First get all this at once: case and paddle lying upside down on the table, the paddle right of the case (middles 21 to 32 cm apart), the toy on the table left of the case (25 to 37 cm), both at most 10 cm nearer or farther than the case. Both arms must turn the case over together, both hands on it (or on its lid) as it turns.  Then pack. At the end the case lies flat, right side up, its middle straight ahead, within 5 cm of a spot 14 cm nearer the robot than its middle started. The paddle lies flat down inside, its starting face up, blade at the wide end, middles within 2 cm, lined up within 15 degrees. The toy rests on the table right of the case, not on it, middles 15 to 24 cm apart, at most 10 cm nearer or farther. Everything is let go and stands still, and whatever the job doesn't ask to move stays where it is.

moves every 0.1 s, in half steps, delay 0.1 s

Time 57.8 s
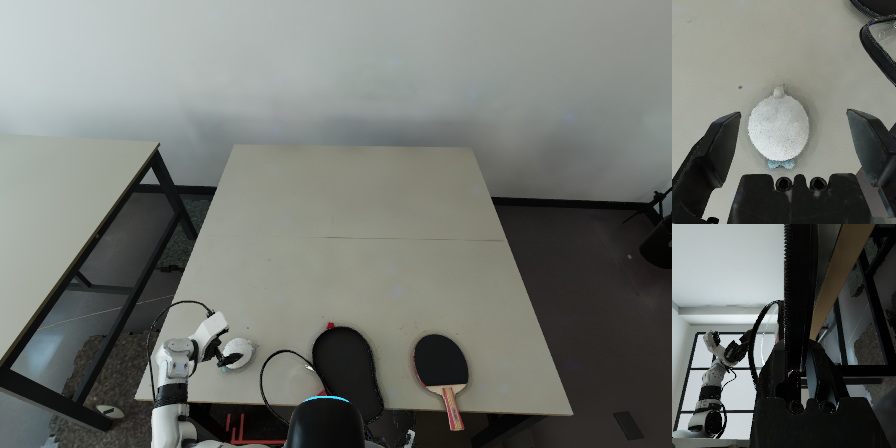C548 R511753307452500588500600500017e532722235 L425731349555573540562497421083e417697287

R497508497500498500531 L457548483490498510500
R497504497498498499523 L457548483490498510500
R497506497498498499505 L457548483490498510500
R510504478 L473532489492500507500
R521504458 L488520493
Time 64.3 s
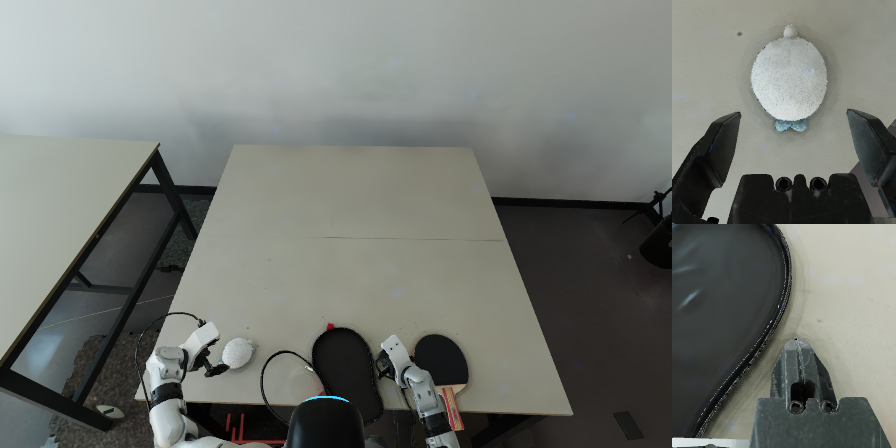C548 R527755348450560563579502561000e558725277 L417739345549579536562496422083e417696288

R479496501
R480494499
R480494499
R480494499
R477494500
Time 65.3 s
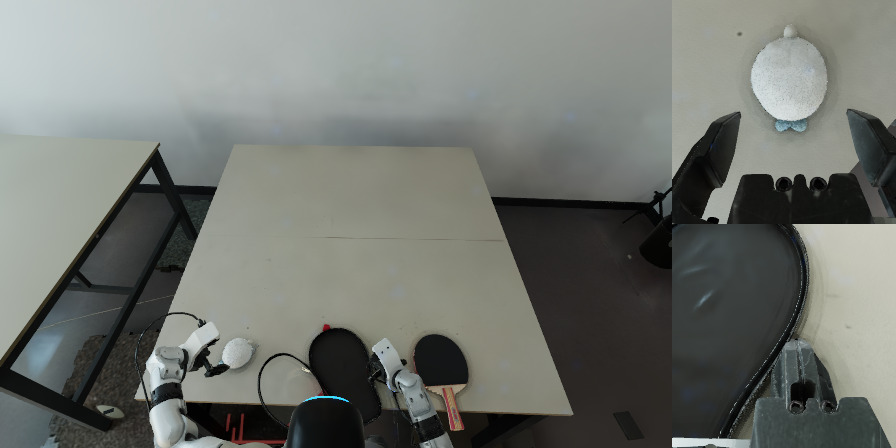C548 R523755347451560563579502561000e556727276 L417739345549579536562496422083e417696288

R493494505
R493494505
R493494505
R495494503
R499496502
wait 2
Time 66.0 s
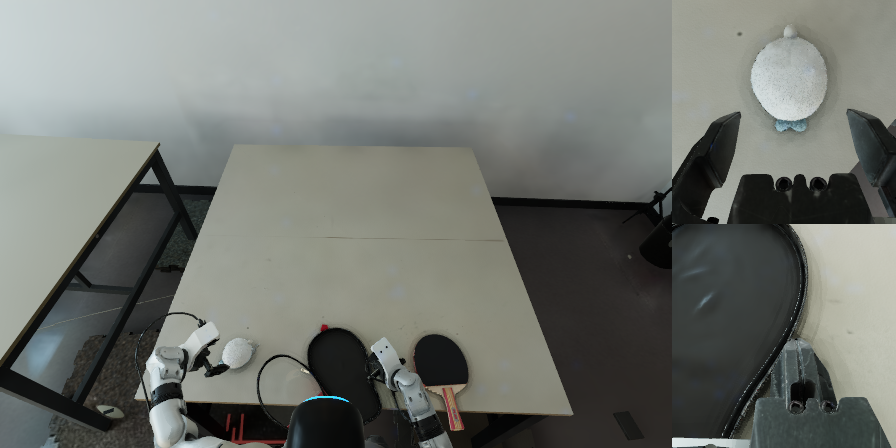C548 R522754347450559563579501561000e556726276 L417739345549579536562496422083e417696288

hold
R519484508505504504500
R539468516508508506500
R560460505512516507540
R571462488512520507540
R557470484511516506540
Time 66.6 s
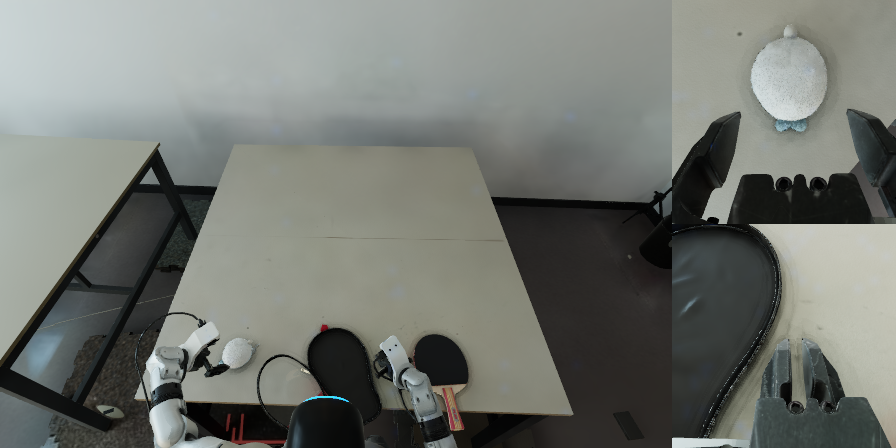C548 R531750347454555569583501555029e558725273 L417739345549579536562496422083e417696288

R555470480512518504529
R559474468511520506515
R571474460512524504506
R550476479510516503500
R549476478510516503500
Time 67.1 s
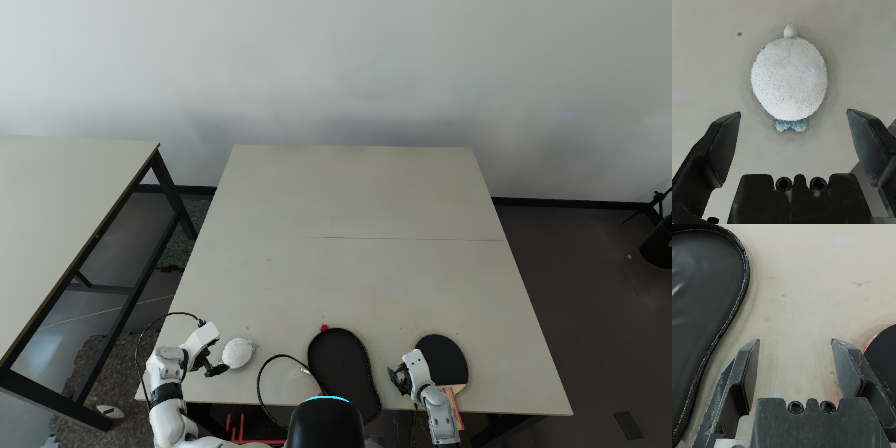C548 R543746340463549579591500542058e559724259 L417739345549579536562496422083e417696288

R558478467510518503500
R572478455512522504500
R572478455512522504500
R570484454510524503500
R562490458509522502500
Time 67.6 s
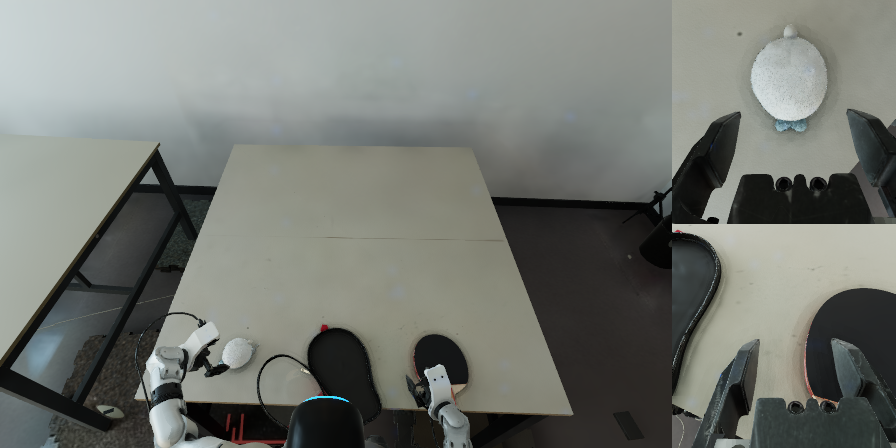C548 R557743331475543587596500528058e557721248 L417739345549579536562496422083e417696288

R563496453507522501500
R563500453507522501500
R560504454504520501500
R539502470503514500500
R534502474500512500500
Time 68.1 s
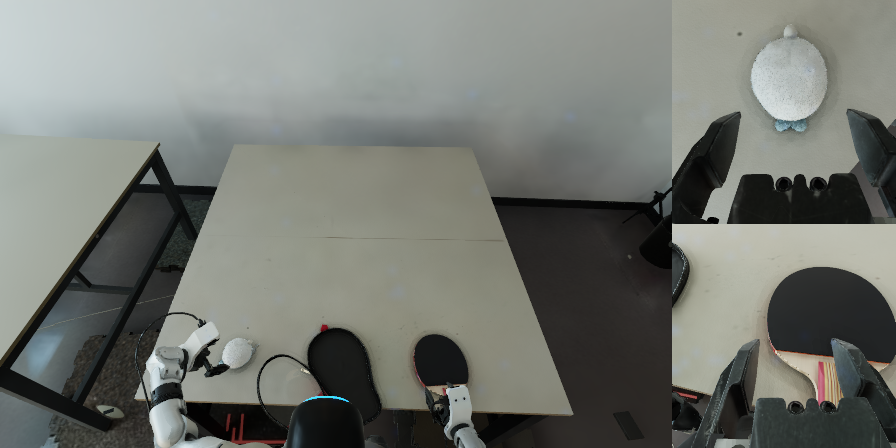C548 R567743323485539591599500516058e553720241 L417739345549579536562496422083e417696288

R531504474502510501500
R534506471502512501500
R530506473500510500500
R524504476500510500500
R523504478499508502500
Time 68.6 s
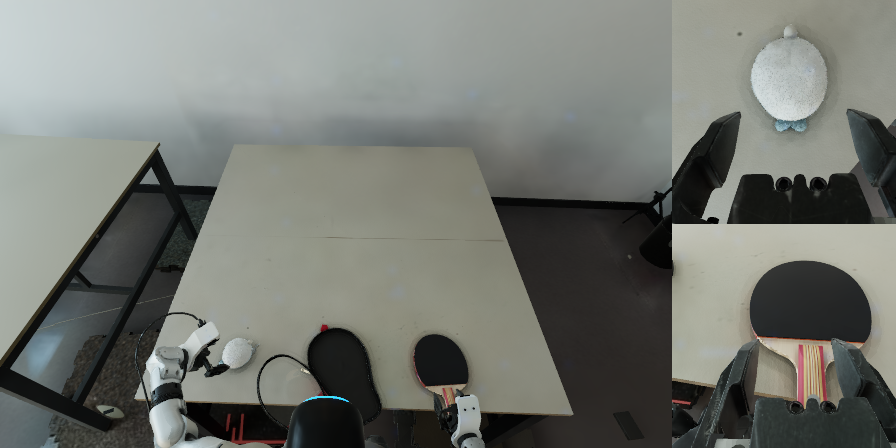C548 R571743320490537592599500511058e552719240 L417739345549579536562496422083e417696288

R522504479499508502500
R523506478497508500500
R522504479498508499500
R518504481499506502500
R514504486
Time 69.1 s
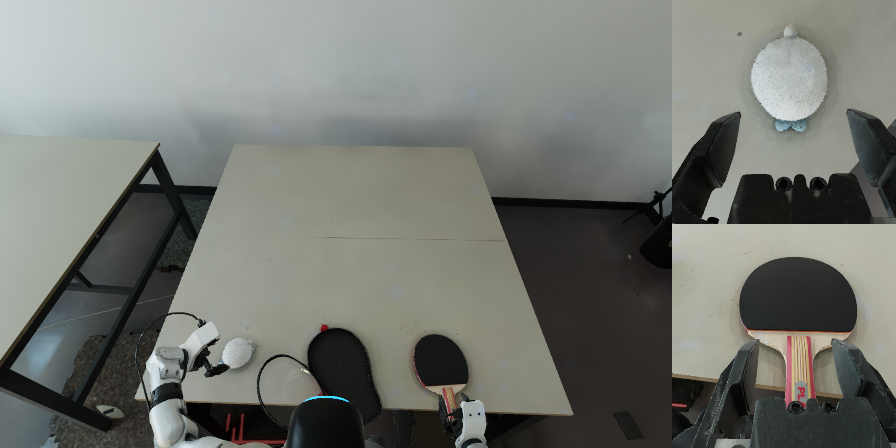C548 R574743318493536593600500508058e551719239 L417739345549579536562496422083e417696288

R510504488
R509504489
R509504489
R509504489
R506502492
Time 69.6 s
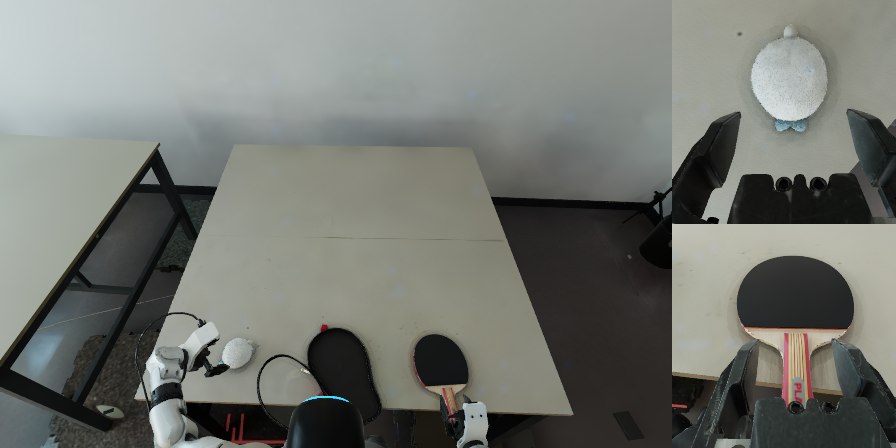C548 R574744317494537593600501507058e551719238 L417739345549579536562496422083e417696288

R504502495
hold
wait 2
R500518503 L509516508
R501536506498502499500 L517532517
R498552509 L524546522
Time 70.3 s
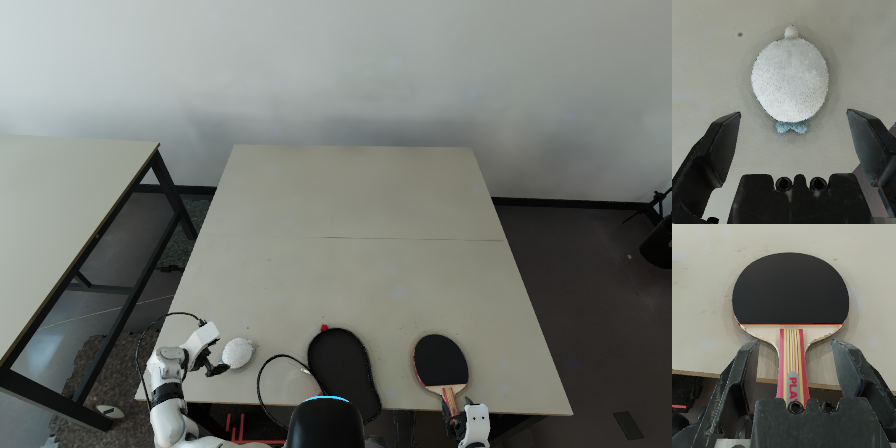C548 R575745317495536593600501505058e551719239 L418741347550579536563496422083e418697290

R498558509498502499500 L524550522
R498546509 L524550522
R494536508 L524550522
R493520505497498500485 L519542518
R492512504499498502485 L514534511
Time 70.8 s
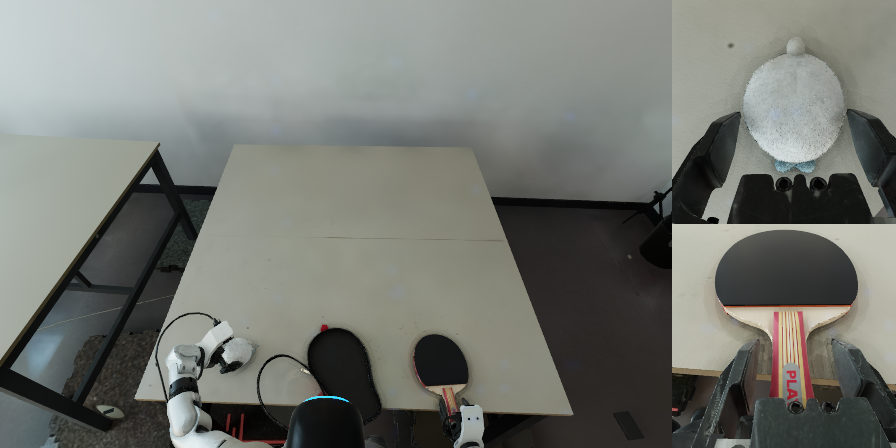C548 R576754318497537593600500503048e550723242 L424752352550579536563496422083e422702294

R493504502500498500460 L506520505
R495504503500498500460 L504510501
R497504503500500500466 L504504501
R497504503500500500466 L506504499
R496504502497500500466 L506502499
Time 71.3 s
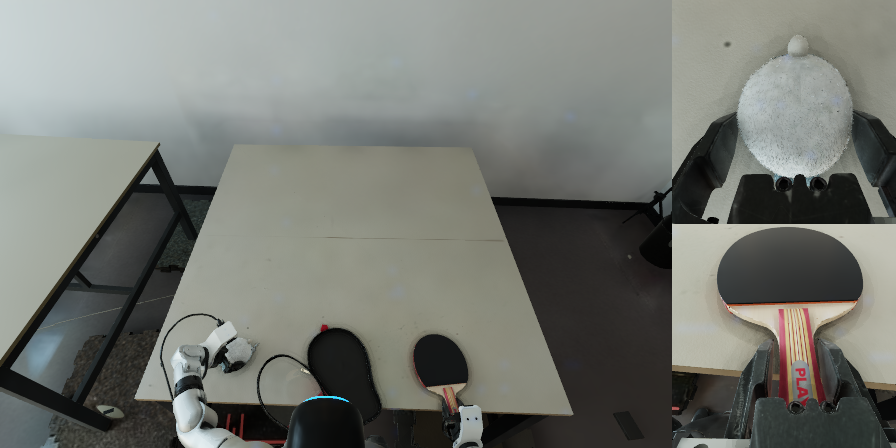C548 R575754318496537593600500504035e549723243 L424753353549579536563496423083e423704296

R497504500 L507502501500502500460
R496504502 L506502499500502500460
L503502500500500500460
L501502498500500500460
L501502498500500500460
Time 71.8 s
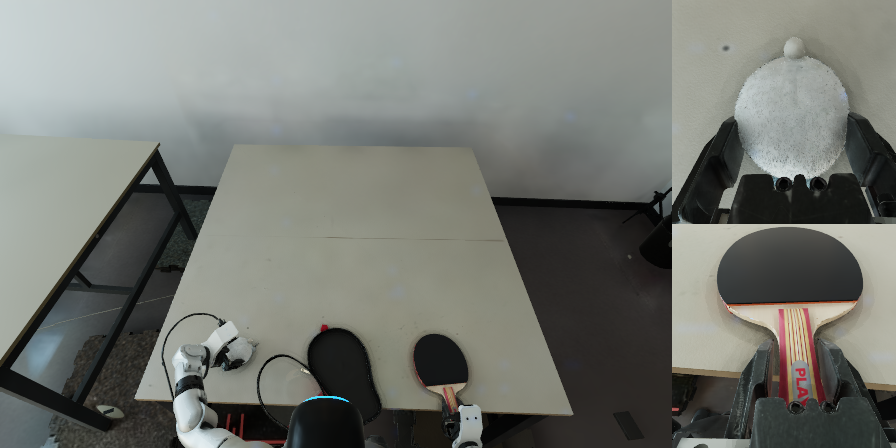C548 R575754319496537593600500504035e550723243 L425753353549579536562497422070e423704296

L498502499498500499460
R504474501
R512444504
R522426508512502489490 L505472504
R528420513526504477490 L510440510
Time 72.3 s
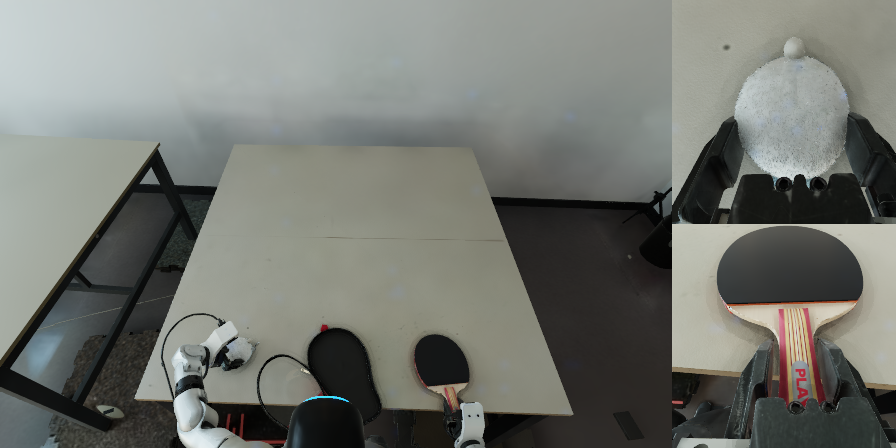C548 R577750318497540592600500503035e551722242 L424753353549579536563496422070e423702296

R531426512535506469490 L517418517
R535430510536506462490 L524412522
R535432510536508462490 L539418519505498494490
R537432509536508462490 L552426516508498491490
R533436506534508464490 L570436512510496488490
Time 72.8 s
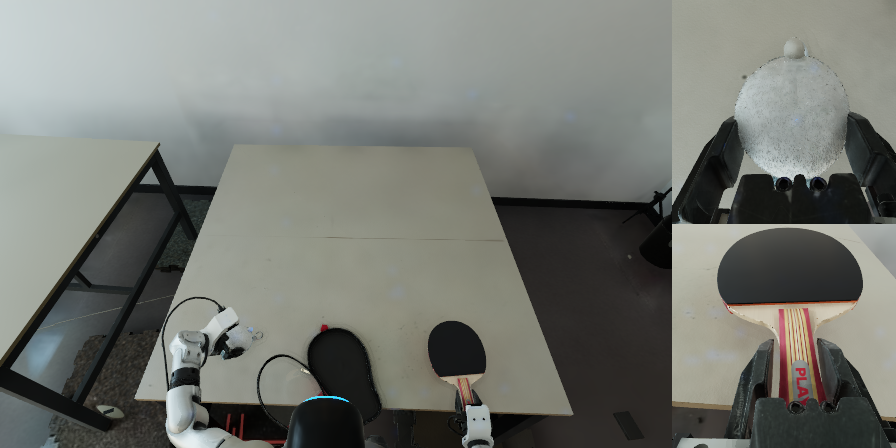C548 R584737321510515598597476494035e550723243 L431736356550579537563496423070e420696294

R533438506532508464490 L577442513511496486490
R523452503525506472490 L562454509512496489490
R513466500511500442490 L561456510512496489490
R506478499497498411490 L565452511513496487490
R500484500492496414490 L558454511512498489490
